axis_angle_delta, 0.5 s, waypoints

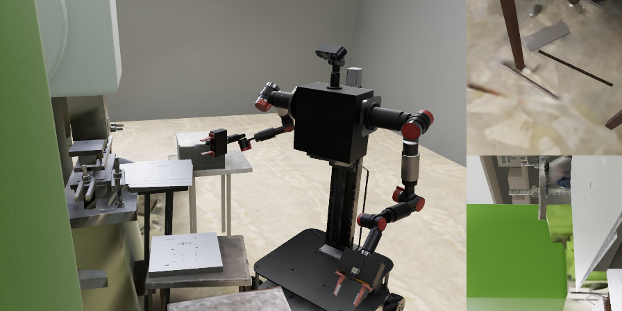R 258 -632 268, 100 -4 0, 0 -1 -100, 70. L 543 389 29, 73 0 -68, -1 -100 -1, 70. Base. Head -20 40. Camera 1667 900 979, -69 -64 -34, -68 73 0

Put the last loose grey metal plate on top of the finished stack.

done
